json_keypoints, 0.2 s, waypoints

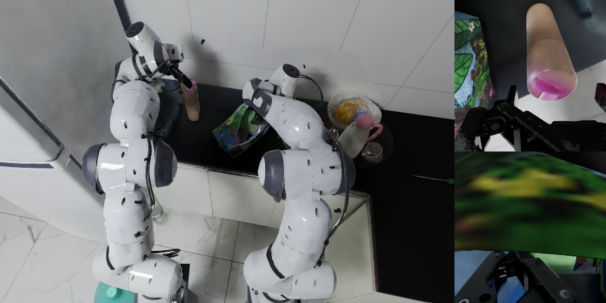R 672 -148 119, 17 29 -94, -97 24 -10, 61. L 749 163 255, 29 -29 -91, 70 71 0, 87. Camera -121 -50 1087, 53 2 -85, 2 -100 -1
{"right": {"points": [652.4, -182.8, 232.3, 711.7, -158.1, 123.0, 633.1, -138.4, 115.2]}, "left": {"points": [714.4, 197.6, 364.4, 786.6, 201.1, 254.6, 711.2, 125.0, 254.9]}}

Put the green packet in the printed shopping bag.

{"right": {"points": [649.9, -183.6, 235.7, 710.4, -160.8, 126.3, 629.4, -139.3, 118.3]}, "left": {"points": [721.5, 190.4, 340.6, 794.1, 193.3, 231.0, 718.3, 117.1, 231.5]}}
